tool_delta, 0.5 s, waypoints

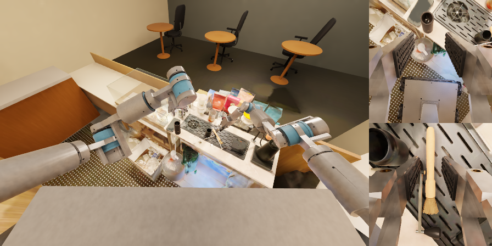R 285 845 595, -17 96 20, 94 10 31, 28. L -35 537 495, -3 92 39, 100 0 8, 40. Base. Camera 919, 0 78 62, 100 0 0

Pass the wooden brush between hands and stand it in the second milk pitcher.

R499500506500500500499 L499501500500500500499 B500500500
